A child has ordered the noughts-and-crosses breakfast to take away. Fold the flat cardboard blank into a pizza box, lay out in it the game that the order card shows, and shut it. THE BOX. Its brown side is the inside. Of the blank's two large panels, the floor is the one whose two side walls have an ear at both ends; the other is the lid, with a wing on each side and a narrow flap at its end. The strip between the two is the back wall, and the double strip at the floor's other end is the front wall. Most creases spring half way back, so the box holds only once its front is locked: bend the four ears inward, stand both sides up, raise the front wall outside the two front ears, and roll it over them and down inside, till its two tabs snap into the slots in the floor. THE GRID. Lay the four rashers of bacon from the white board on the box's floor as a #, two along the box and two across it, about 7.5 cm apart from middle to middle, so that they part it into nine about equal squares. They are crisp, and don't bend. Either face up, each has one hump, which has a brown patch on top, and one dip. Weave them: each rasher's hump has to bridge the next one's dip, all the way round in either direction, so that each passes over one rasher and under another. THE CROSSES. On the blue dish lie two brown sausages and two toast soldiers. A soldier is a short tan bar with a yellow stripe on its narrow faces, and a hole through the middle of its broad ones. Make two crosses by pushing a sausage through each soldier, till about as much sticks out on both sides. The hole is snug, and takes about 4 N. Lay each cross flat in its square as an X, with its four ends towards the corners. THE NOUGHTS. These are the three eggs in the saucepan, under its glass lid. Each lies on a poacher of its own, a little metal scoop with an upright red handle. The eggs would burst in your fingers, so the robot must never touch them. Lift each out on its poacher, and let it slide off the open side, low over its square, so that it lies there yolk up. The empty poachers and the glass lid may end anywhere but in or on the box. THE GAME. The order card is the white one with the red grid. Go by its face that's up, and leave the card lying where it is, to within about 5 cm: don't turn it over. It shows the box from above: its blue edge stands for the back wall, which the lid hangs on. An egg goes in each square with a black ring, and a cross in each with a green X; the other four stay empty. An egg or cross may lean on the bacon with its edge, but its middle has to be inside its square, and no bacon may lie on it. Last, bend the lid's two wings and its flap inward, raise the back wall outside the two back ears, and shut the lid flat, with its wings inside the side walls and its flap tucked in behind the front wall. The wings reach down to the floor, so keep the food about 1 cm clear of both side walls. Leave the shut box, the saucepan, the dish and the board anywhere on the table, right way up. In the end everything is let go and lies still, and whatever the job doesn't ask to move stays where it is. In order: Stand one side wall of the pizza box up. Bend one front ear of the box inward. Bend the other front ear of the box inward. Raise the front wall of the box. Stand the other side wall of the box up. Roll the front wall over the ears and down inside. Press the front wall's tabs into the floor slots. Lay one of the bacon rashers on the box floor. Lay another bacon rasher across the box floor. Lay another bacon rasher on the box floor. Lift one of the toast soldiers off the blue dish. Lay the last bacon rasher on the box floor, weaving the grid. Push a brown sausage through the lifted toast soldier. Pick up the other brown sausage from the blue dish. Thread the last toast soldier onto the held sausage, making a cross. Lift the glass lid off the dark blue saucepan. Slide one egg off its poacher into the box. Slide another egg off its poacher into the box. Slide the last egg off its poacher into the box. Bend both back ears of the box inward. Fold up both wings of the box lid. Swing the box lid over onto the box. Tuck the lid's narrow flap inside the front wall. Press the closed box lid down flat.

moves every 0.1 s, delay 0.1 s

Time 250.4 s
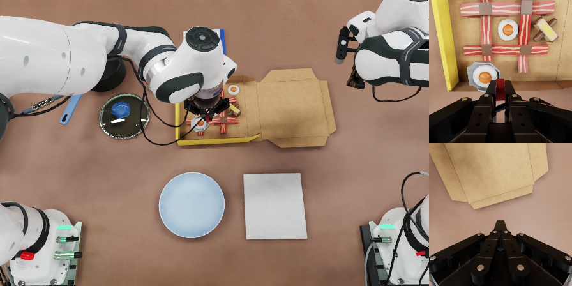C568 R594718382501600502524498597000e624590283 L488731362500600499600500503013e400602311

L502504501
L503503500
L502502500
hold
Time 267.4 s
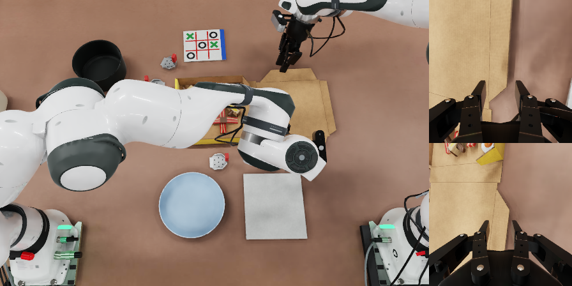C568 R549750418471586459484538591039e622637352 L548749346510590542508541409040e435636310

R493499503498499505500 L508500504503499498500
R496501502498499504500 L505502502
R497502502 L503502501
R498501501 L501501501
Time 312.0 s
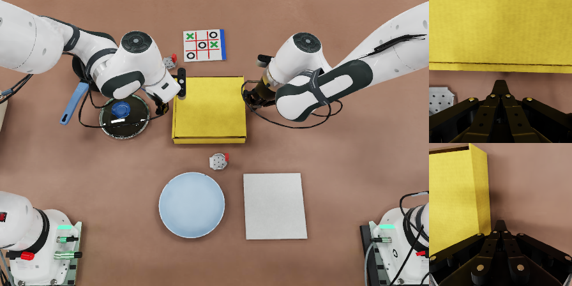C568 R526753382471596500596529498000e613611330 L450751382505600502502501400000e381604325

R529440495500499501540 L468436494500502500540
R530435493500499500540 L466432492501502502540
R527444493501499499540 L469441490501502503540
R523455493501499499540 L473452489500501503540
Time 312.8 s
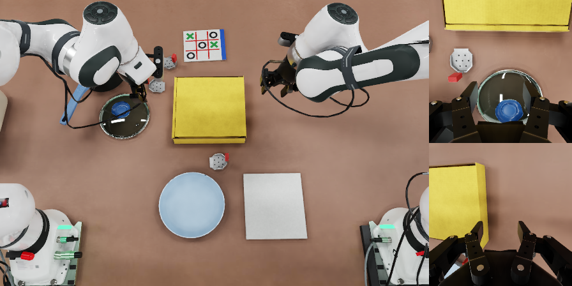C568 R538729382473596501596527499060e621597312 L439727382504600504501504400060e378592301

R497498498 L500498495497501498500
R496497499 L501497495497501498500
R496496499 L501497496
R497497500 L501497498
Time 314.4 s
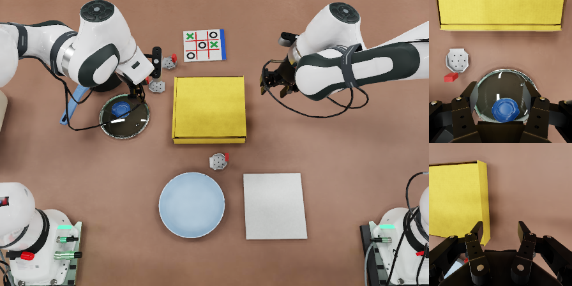C568 R537729381471596500596529499060e621597311 L439726380505600502500502400061e378592299

hold
hold
hold
hold
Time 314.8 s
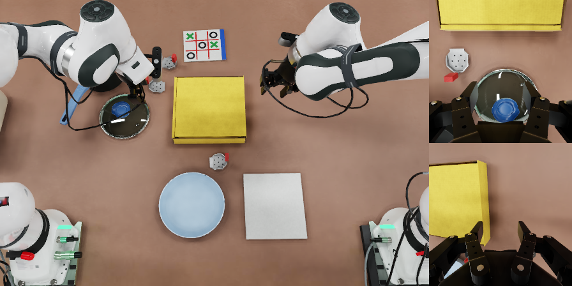C568 R537729381471596500596529499060e621597311 L439726380505600502500502400061e378592299

hold
hold
hold
hold
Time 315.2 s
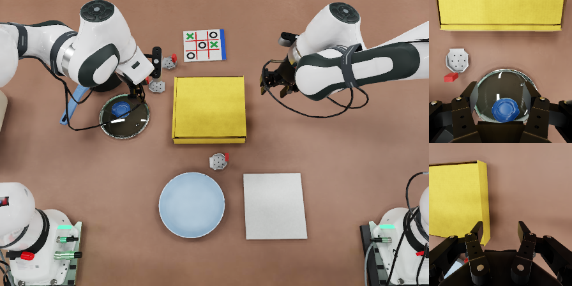C568 R537729381471596500596529499060e621597311 L439726380505600502500502400061e378592299

done
